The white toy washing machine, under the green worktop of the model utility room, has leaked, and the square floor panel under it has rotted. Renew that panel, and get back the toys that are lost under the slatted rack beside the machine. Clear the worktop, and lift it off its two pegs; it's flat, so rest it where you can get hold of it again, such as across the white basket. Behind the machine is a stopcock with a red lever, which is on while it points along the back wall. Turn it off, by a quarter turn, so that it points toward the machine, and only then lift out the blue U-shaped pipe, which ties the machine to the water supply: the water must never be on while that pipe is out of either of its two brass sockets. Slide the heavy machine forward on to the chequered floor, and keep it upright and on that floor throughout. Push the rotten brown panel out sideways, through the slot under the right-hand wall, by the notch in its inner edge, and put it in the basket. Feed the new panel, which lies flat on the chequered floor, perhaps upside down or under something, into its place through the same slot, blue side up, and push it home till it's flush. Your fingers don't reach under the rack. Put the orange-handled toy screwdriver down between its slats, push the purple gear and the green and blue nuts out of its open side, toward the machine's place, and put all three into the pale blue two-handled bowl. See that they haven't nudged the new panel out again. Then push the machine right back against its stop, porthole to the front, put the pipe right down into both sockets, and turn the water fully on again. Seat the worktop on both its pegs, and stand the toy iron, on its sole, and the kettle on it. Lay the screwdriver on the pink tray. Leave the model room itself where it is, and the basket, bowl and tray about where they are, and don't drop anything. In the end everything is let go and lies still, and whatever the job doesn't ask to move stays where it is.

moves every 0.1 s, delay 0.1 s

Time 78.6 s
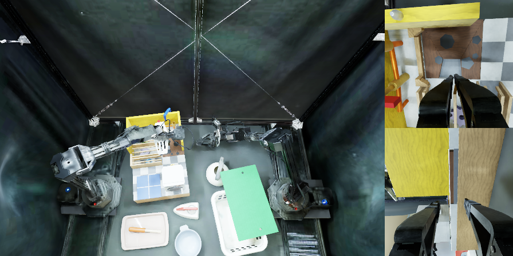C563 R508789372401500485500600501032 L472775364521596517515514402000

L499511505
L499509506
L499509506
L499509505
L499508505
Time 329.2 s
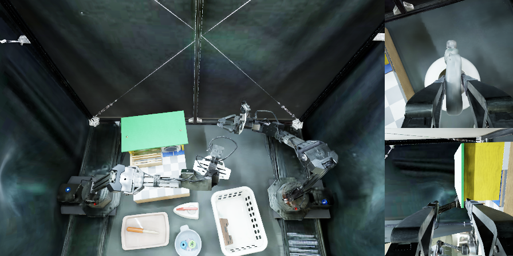C563 R533751382401499515499600501036 L527757337520574564596499471019

L458451504500502501490
L456455505
L454457508500502502490
L453462516
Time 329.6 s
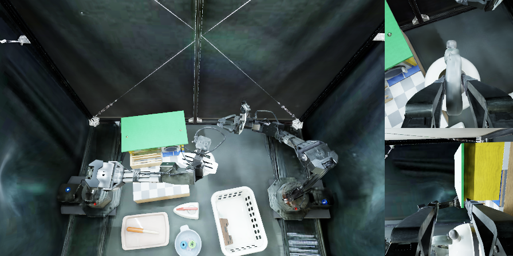C563 R533751382401499515499600501036 L512737338523574563595498468019

L452467523500502502490
L457480528
L464491530
L470498529500501502490
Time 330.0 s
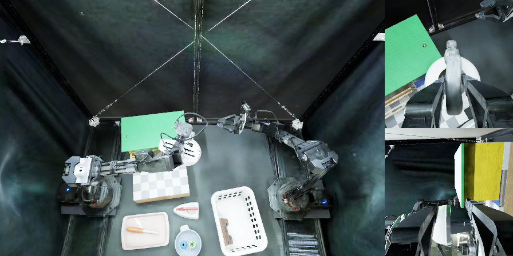C563 R533751382401499515499600501036 L496723346525574563594497466019

L482504519
L484507521
L482510526499502503490
L479511532499501503490
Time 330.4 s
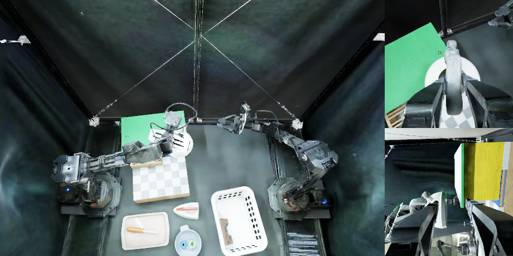C563 R533751382401499515499600501036 L488721354526573563593497464019

L484510526
L485512525499501503490
L484513526499502503490
L479512533
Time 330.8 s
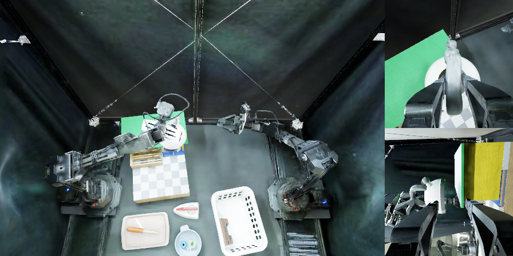C563 R533751382401499515499600501036 L481720363527573563593498463019

L485512525499500502490
L487521523
L488530521498503502490
L490530519498502503490
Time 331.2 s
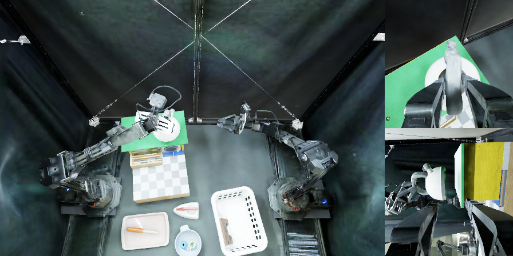C563 R533751382401499515499600501036 L474722372527573563593498462019

L495530512
L502534503
L505529499498501502490
L504521501
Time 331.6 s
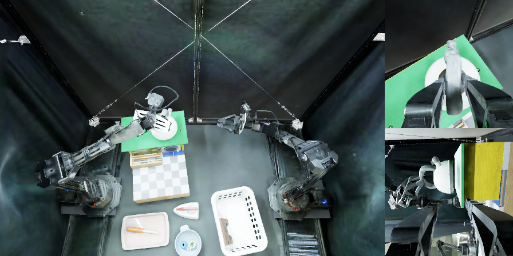C563 R533751382401499515499600501036 L471728376527573562592499462019

L503514501
L502513501
L502513501
L503513501
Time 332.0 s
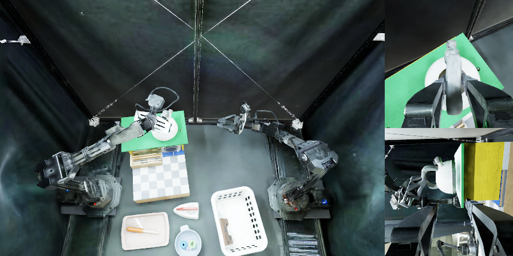C563 R533751382401499515499600501036 L471730376528573562592498461019

L503510501
L503510501
L502507500499500501525
L502503500500501501525
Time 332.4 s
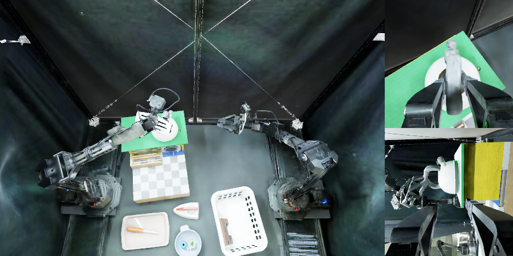C563 R533751382401499515499600501036 L472732376527574562592499461021

L501501500500500500520
hold
hold
hold
